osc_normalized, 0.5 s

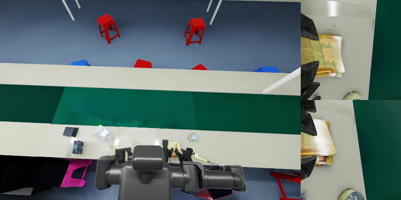R 188 -289 138, 59 14 -79, -3 -98 -20, 44. L 191 -190 139, 37 -25 -89, -4 -97 25, 44. Camera 70 -18 1469, 43 2 -90, 4 -100 0

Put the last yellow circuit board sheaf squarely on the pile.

done
